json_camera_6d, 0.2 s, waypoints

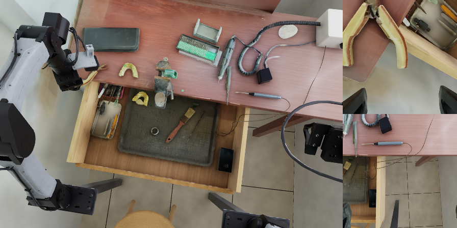R 347 40 561, 6 -30 95, 99 14 -2, 98. L -324 -119 845, -4 25 97, 41 89 -21, 73. Camera 871, 0 -20 -98
{"right": {"position": [0.347, 0.040, 0.561], "rotation": [0.125, -0.945, -0.302, 0.991, 0.136, -0.017], "gripper": 0.098}, "left": {"position": [-0.324, -0.119, 0.845], "rotation": [0.913, -0.383, 0.142, 0.406, 0.888, -0.215], "gripper": 0.073}}

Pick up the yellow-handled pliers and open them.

{"right": {"position": [0.347, 0.040, 0.561], "rotation": [0.125, -0.945, -0.302, 0.991, 0.136, -0.017], "gripper": 0.098}, "left": {"position": [-0.321, -0.127, 0.846], "rotation": [0.919, -0.369, 0.136, 0.390, 0.899, -0.198], "gripper": 0.072}}
